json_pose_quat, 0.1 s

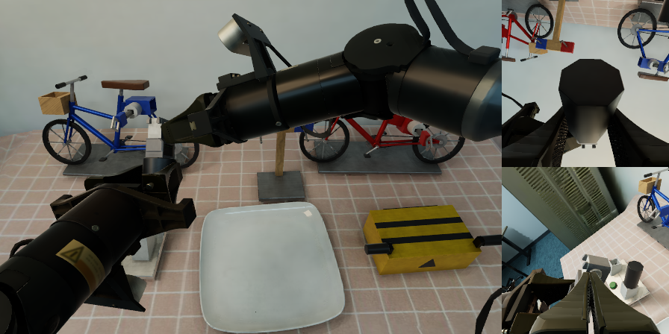R 298 106 312, 11 92 -37, 81 -29 -50, 0. L 263 128 273, 91 -25 -32, 20 96 -17, 36. Camera 15 16 541, 70 1 -72, 0 -100 -2
{"right": {"position": [0.298, 0.106, 0.312], "rotation": [0.477, -0.747, -0.355, -0.299], "gripper": 0.000}, "left": {"position": [0.263, 0.128, 0.273], "rotation": [0.568, 0.034, 0.812, -0.129], "gripper": 0.036}}

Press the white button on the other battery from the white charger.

{"right": {"position": [0.304, 0.101, 0.307], "rotation": [0.469, -0.753, -0.346, -0.305]}, "left": {"position": [0.255, 0.105, 0.279], "rotation": [0.569, 0.085, 0.803, -0.152], "gripper": 0.000}}
